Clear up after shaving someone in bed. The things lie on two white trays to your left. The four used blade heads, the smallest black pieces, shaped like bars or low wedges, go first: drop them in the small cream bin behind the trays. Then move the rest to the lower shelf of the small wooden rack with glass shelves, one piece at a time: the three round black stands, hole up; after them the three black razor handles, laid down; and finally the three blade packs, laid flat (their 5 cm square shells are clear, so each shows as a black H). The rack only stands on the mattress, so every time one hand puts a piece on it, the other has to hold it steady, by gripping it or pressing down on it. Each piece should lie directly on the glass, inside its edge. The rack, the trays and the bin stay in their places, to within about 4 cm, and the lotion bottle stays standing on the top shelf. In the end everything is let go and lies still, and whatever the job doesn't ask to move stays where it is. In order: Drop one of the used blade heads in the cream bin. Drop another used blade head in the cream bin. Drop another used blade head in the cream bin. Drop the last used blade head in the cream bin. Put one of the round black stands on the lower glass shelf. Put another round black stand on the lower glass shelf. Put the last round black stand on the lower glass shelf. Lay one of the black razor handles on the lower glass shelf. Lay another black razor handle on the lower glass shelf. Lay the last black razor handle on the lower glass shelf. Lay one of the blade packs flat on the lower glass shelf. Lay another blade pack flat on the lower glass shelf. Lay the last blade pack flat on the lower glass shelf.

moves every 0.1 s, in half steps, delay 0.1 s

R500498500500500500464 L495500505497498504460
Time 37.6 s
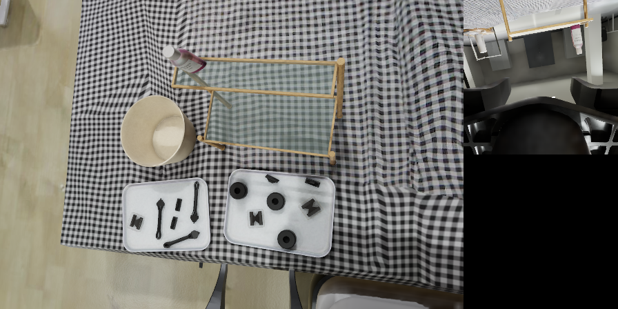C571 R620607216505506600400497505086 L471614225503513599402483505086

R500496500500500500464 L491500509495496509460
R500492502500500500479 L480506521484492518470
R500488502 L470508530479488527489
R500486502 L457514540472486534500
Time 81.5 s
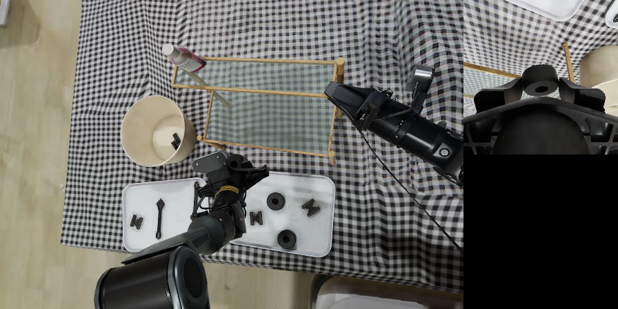C571 R496644297419501558499400500009 L442685268484582555404500472052

L498488512
L498488514
L498488514
L498488514
L498488514
L498488514
L498488514
L498488514
L498488512
L498490512
L493492523504498499490
L490496536
L481494573
L473494600506498499490
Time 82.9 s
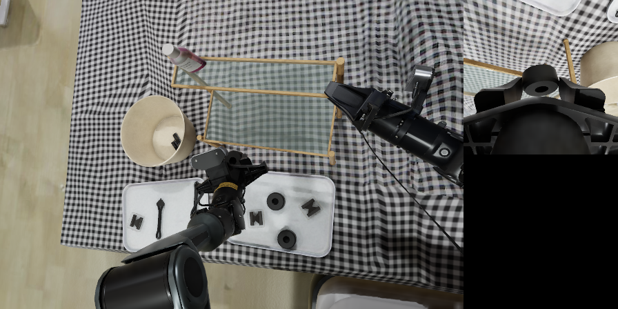C571 R496644297419501558499400500009 L441685271484581557404500473052

L466490625506498499490
L461486638508498499490
L463482634506498499490
L466478627
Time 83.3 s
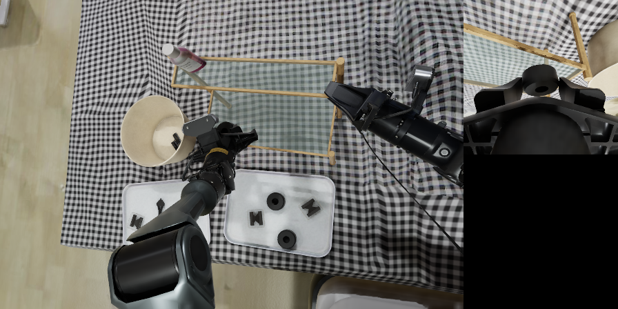C571 R496644297419501558499400500009 L435686291483579558404501472052

L473474606504500499490
L477470590
L486474560
L489476542506500501490
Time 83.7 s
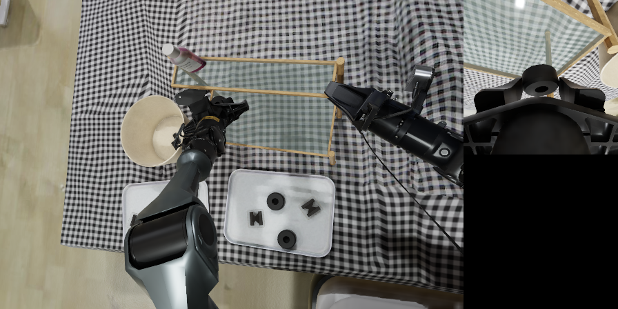C571 R496644297419501558499400500009 L430687306484580558404501471052

L494474529508500503490
L493470527510500503490
L493464527510500503514
L493460527510498503508
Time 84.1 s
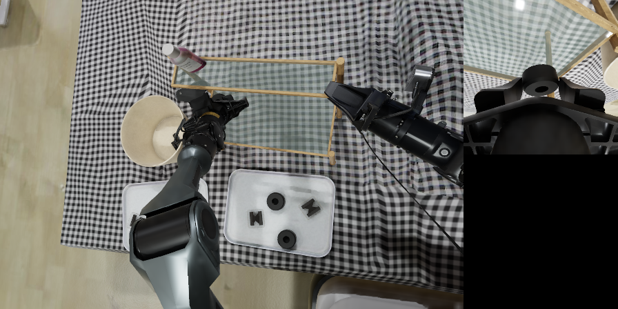C571 R496644297419501558499400500009 L430689308484580557404501472055

L493458527510498503500
L495460523510500503500
L495462523510500503500
L497462523510500503500
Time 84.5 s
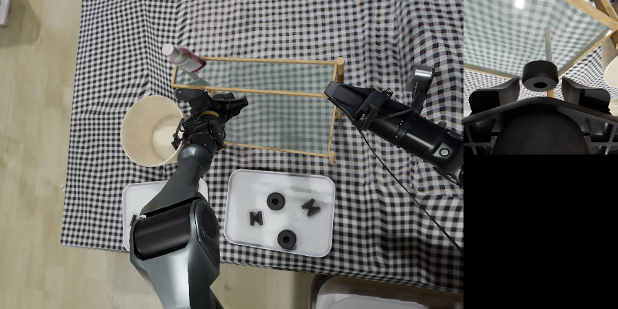C571 R496644297419501558499400500009 L430688308483580558404501471060

L497462523510500503500
L498460516510500503500
L500458512508500503500
L506464485508500501500
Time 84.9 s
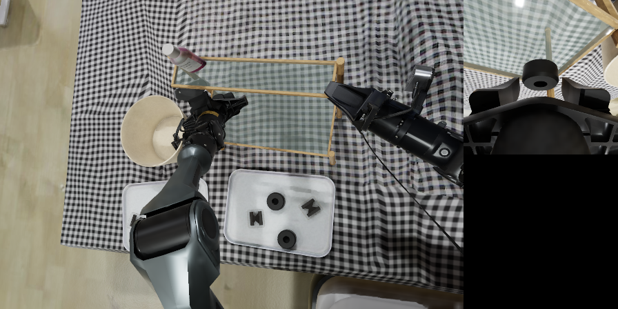C571 R496644297419501558499400500009 L430688308483579558404501472060

L513466460506500501500
L524472418506500501500
L528476388506500503500
L534480371506500503500
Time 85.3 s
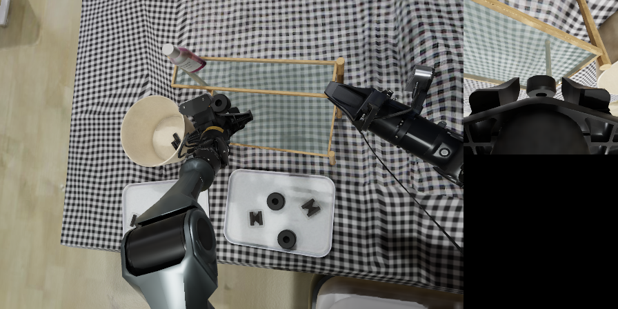C571 R496644297419501558499400500009 L434688297484580557404501472060

L535484366504500503500
L538508374498500500500
L541532382490502499500
L547564393479504495500
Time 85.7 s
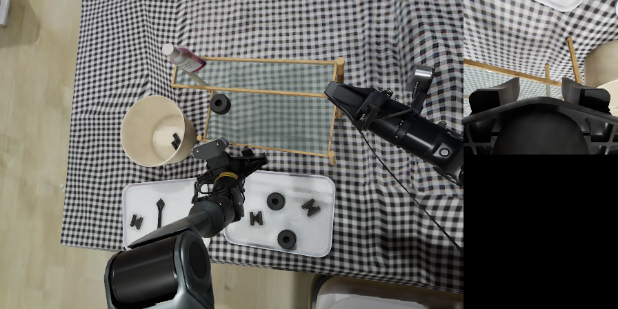C571 R496644297419501558499400500009 L441689272485582555404500473060

L552590399471506492500
L551602409466506490516
L548600415468506490516
L538578433473504491508
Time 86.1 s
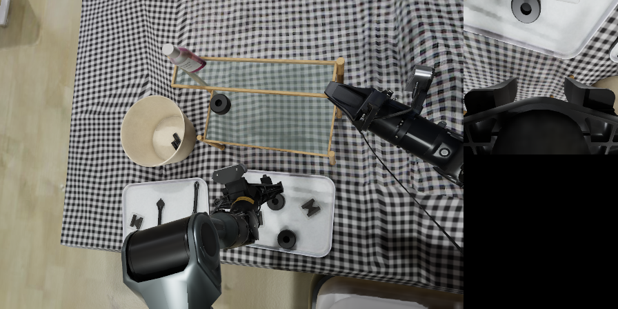C571 R496644297419501558499400500009 L449702256490590543403500477071

L529558446479502493500
L516532468487500496500
L508516481494500499500
L503508490
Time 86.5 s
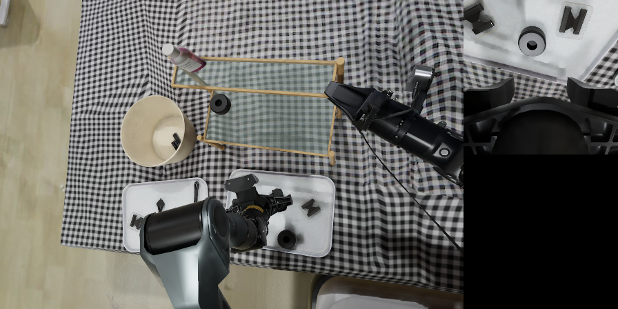C571 R496644297419501558499400500009 L453710249493594535402501479075

L503506490
L504508485494500499500
L504508485494500499500
L504508485494500499500
L504508485494500499500
L504508485494500499500
L504508485494500499500
L504508485494500499500
L504506487494498499500
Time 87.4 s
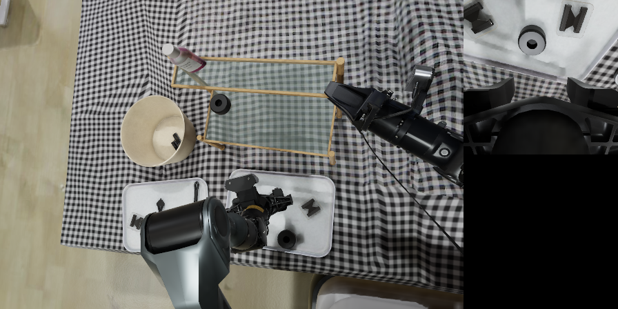C571 R496644297419501558499400500009 L453710250493593535402501479075

L503504490
L501504494
L501502494
L501502496
